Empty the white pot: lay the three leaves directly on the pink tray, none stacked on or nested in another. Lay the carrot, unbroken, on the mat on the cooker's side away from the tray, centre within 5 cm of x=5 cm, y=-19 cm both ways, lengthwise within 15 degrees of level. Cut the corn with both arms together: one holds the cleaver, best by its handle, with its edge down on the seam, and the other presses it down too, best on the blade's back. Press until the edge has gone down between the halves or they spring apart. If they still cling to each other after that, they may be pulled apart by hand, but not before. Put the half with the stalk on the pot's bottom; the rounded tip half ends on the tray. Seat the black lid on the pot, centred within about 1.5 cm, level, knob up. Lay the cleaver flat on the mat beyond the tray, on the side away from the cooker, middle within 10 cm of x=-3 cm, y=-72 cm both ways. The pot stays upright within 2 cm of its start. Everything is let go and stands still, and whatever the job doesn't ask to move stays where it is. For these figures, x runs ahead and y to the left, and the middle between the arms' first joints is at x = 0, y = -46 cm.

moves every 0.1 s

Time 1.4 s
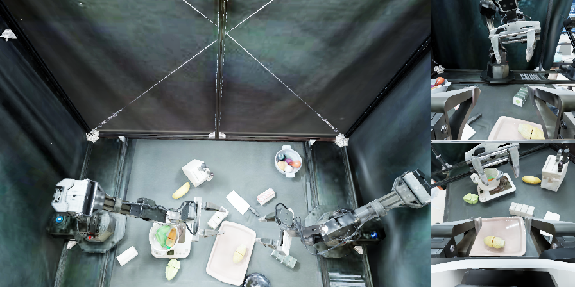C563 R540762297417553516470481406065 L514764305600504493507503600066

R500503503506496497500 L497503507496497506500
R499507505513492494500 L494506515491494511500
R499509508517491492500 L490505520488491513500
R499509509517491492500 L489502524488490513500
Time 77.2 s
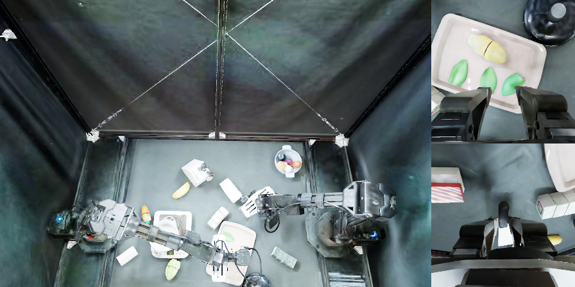C563 R535800334466590527577510563015 L513798275529596501500499600031

R503478471506488485490 L497497478500494479495
R504480471507487484490 L496497476500495478495
R504482473508487483490 L496504479500496480495
R504482474509488483490 L496509481501497483495
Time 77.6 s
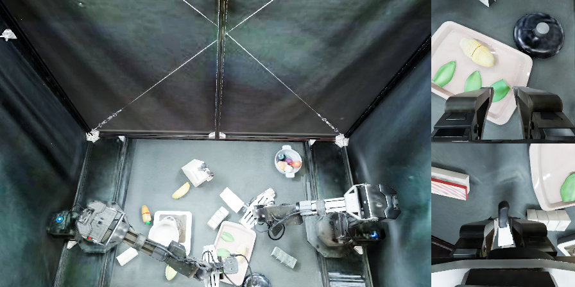C563 R536794325481593531567490573015 L513800267552586504489501599025

R505484474510488483490 L497514489502500490495
R505485474510488483490 L497516495502502495495
R505486474511488483490 L497515501502502499495
R505487474511488483490 L496511501501501501495
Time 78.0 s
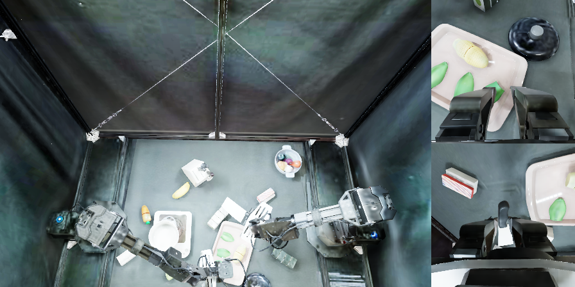C563 R538789315496591540553468578014 L513802265559581505490502599018

R505487474512488484490 L496507501501501501495
R506487474513488484490 L495507501501501502495
R505488474514488484490 L495507502501500502495
R505488474514488484490 L495507502501500502495
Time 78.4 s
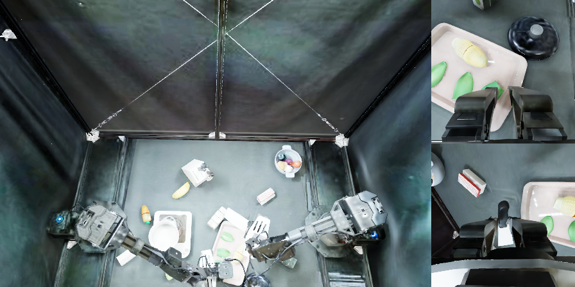C563 R540786306507584553535448578014 L513802265558581504490502599012

R505489473514489484490 L496507502501500501495
R506489473515490485490 L496506501501500501495
R505489472516490486490 L495507502501500501495
R505490473517490486490 L496506502501500501495
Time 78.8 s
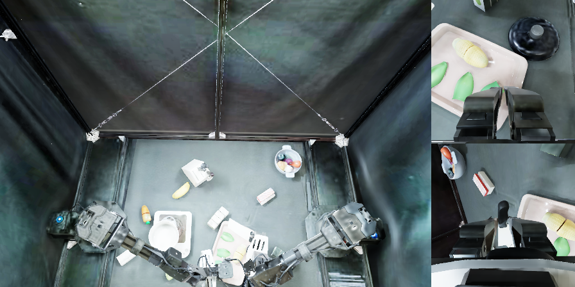C563 R542783296514571569516430570014 L513802265559581505489502599001

R505490472517490486490 L496506502
R506490472518491487490 L495507501
R506490470518491488490 L495507501
R506491470519491488490 L495506501
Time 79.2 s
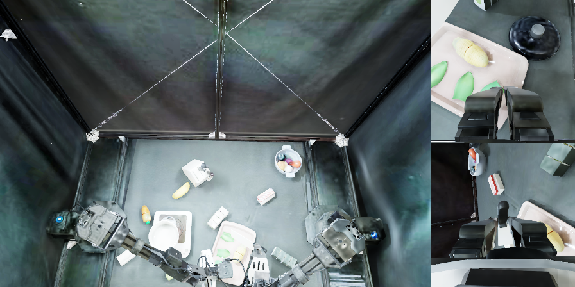C563 R543781286516553583499416554014 L513803266558581505489501599000

R505492471518493490490 L496505501501501502508
R505493475516494492490 L497504501
R504494479513495493490 L498503500
R502494488508497496490 L499502500
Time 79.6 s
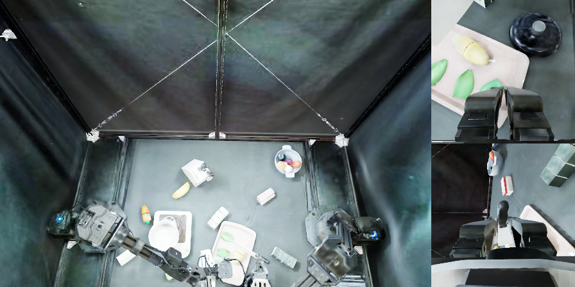C563 R545781277515536592488408538014 L512804266558582505490501599000

R502499493505498497490
R501503496503499498490 L498502500
R501504496502499498490
R501504496502498499490
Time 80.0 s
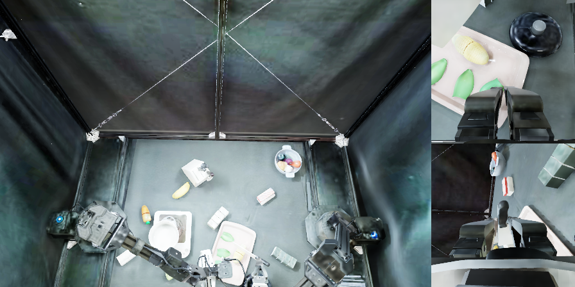C563 R545783276515532593486407534014 L512804266557582505490501599000

R502503496
R502503497502499499490
R502504497
R502501498
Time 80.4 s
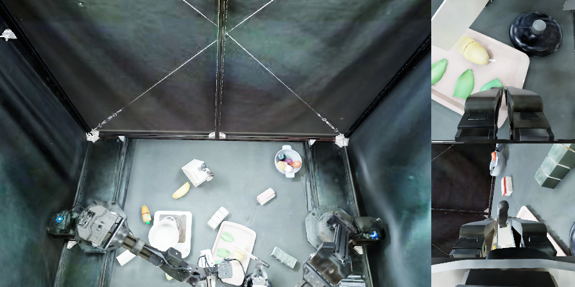C563 R545785275515531594485407533014 L512804266557582505490501599000

R501498498
R501497498
R501496498
R501496499
R501496498
R501496498
R501496499
R502496499
R501495498
R501496499
R501496499
R501496499
R502496499
R501495498
R501496499
R501495499
R502496499
R502495499
R501496499
R502495499
R502496499
R501495498
R502496499
R502496499
R502496499
R501496499 L503501500
R502496498 L506502501
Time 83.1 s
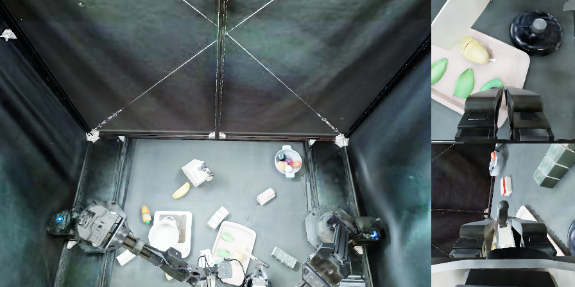C563 R545786275515531594485407533014 L512805266557582505490500600000

R502496498 L507502502
R501496499 L510500502
R501497498 L513498504
R501497499 L512499505
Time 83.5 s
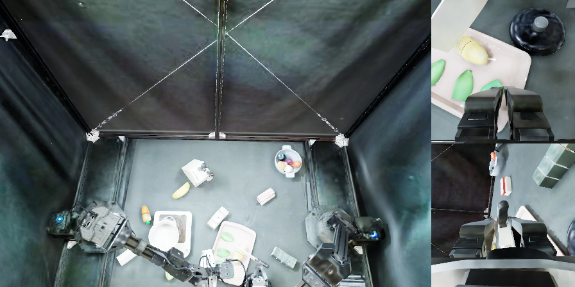C563 R545786275515530594485407533014 L513806266556583505491500600000

R501497499 L512500505
R502498499 L513500504
R502497498 L513498503
R502498498 L512499504
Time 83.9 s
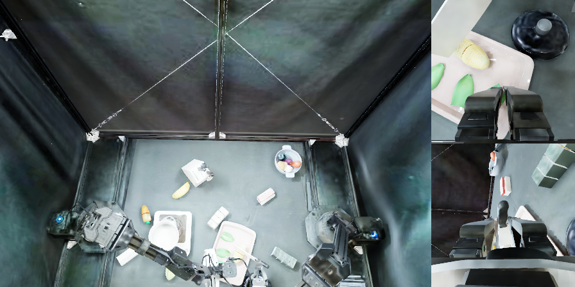C563 R545787275515531594485407533014 L516807267556583505491500600000

R502498499 L513499504
R501498499 L512498504
R501498499 L512498505
R501498498 L513498505
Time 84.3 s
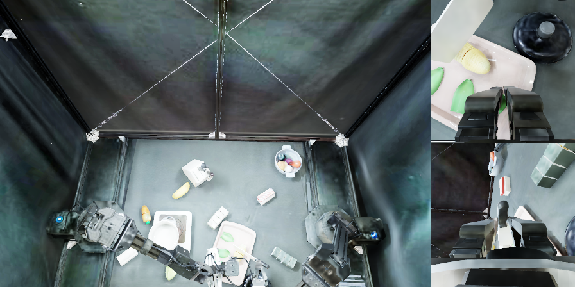C563 R545787274515530594485407533014 L518808268556583505491500600000

R502498499 L513499505
R501499499 L513499505
R501499499 L513499505
R502499498 L512499504
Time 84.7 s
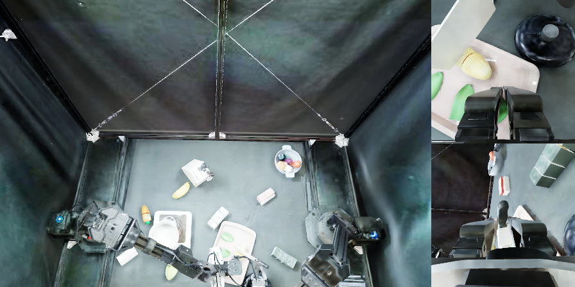C563 R545788274515531594485407533014 L520809269556583505491500600000

R502498499 L512499505
R501498498 L511500506
R501499499 L510500506
R501499499 L508499505
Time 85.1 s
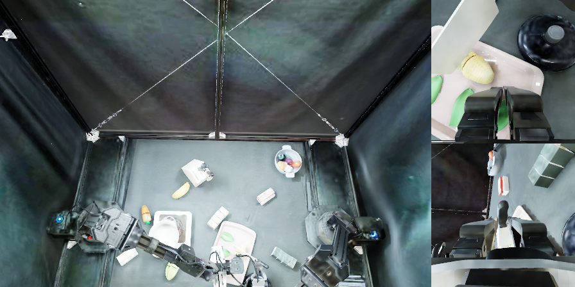C563 R545789274515530594485407533014 L522811270556583505491500600000

R501499498 L507497503
R501501499 L507496503
R500500500500500500490 L500500500500500500500
R500500500
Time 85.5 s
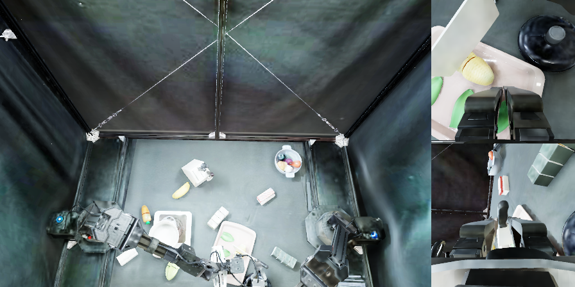C563 R545789274515530594486406532014 L522811270556583505491500600000

hold
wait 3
L502500502
R501500500 L505499506
R500500499 L507499507499499499500
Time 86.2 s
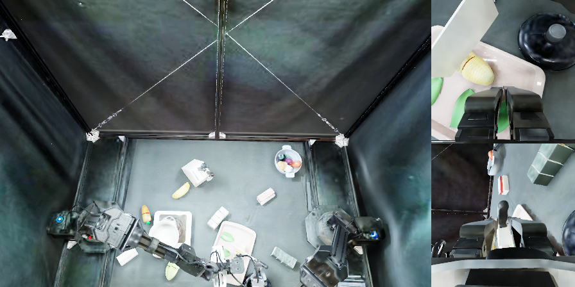C563 R545790274515530594486406532014 L522811270555583505491499600000

R499500498 L509498509
L509497507
R499501497 L508496504
R499501497 L507496503
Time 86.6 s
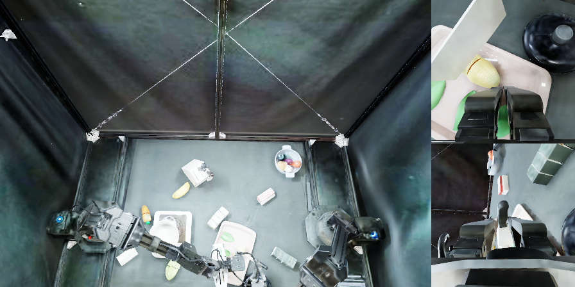C563 R544790274515530594486406532014 L522812272555583505491500600000

R498501496 L507495502
R498501495 L507494502
R498501495 L507494503
R498501495 L506496503
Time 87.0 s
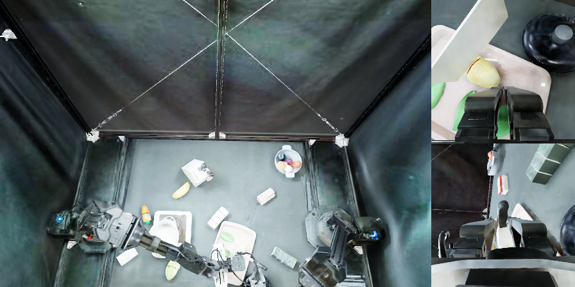C563 R544790273516530594486406532014 L522812272555583505491500600000

R498501494 L507494503
R498501494 L506495503
R498501496 L507494503
R499500496 L506495503
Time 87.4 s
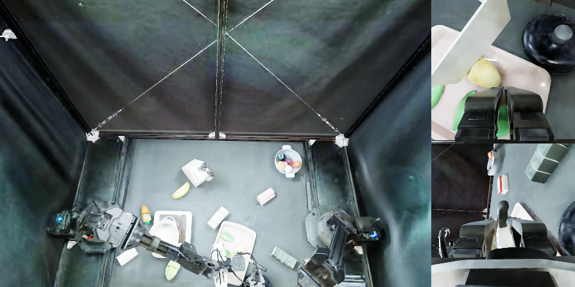C563 R543790272516530594486406532014 L522812272555583505491500600000

R499500497 L506495503
R500501497 L507494503
R500501497 L507494503
R500500497 L507494503
R500501497 L507495504
R500501497 L506495503
R500500497 L506495503
R499500497 L506495503
R500500497 L506495503
R500501497 L506494502
R500500497 L505496503
R500501498 L505495504
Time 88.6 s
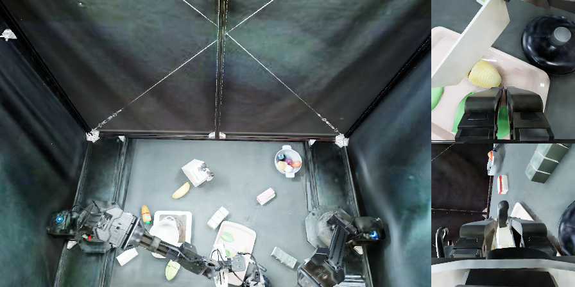C563 R543790272516530594486406532014 L523811271556583505491500600000

R500501497 L504497503
R500500497 L504497504
R500500497 L504497504
R500500497 L504497503
R500501497 L504496504
R500501498 L504496503
R500500497 L504497504
R500500497 L504497504
R500500497 L504497504
R500501498 L504497504
R500500497 L503497504
R500500497 L503498505
R500500497 L502499504
R500500497 L502498504
R500501497 L502499505
R499501497 L502499505
R499500496 L503498505
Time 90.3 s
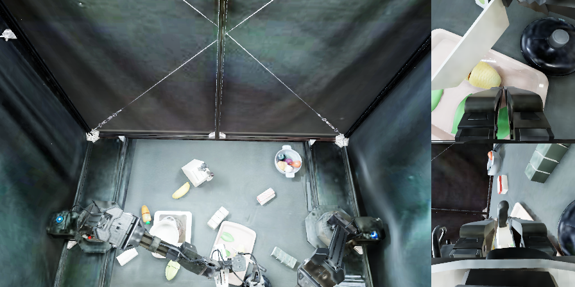C563 R543790272516530594486406532014 L524811271556583505491501600000

R499501495 L503499505
R500501496 L503499505
R500501497 L503498506
R500501497 L502498506
